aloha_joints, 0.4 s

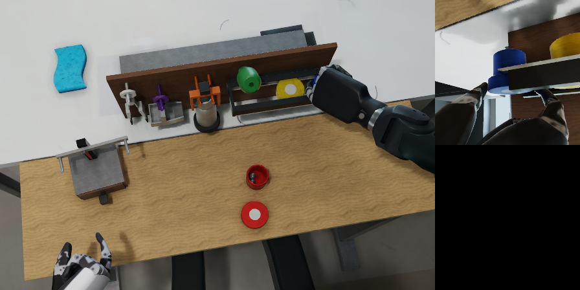R joints -76 -57 96 3 -50 7 -4, 567 -219 125, 69 -20 -69, 32 95 4, 56, tips 6 86 175, 8 159 188, -6 95 121, -25 98 124, -43 98 120. L joints 17 77 -13 -44 119 5 9, 309 287 161, 92 21 -34, 21 -98 -3, 44, tips 4 109 164, 5 176 168, 14 112 108, 34 115 106, 51 120 104. Camera 182 60 1021, 31 -4 -95, -13 -99 0
[0.301, 1.347, -0.222, -0.771, 2.073, 0.096, 0.153, 0.48, 0.004, 0.109, 0.164, 0.005, 0.176, 0.168, 0.014, 0.112, 0.108, 0.034, 0.115, 0.106, 0.051, 0.120, 0.104, -1.327, -0.995, 1.669, 0.053, -0.876, 0.126, -0.071, 0.61, 0.006, 0.086, 0.175, 0.008, 0.159, 0.188, -0.006, 0.095, 0.121, -0.025, 0.098, 0.124, -0.043, 0.098, 0.120]

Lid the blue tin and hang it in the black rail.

[0.301, 1.347, -0.222, -0.771, 2.073, 0.096, 0.153, 0.52, 0.004, 0.109, 0.164, 0.005, 0.176, 0.168, 0.014, 0.112, 0.108, 0.034, 0.115, 0.106, 0.051, 0.120, 0.104, -1.311, -0.981, 1.631, 0.038, -0.900, 0.126, -0.038, 0.12, 0.006, 0.086, 0.175, 0.008, 0.159, 0.188, -0.006, 0.095, 0.121, -0.025, 0.098, 0.124, -0.043, 0.098, 0.120]
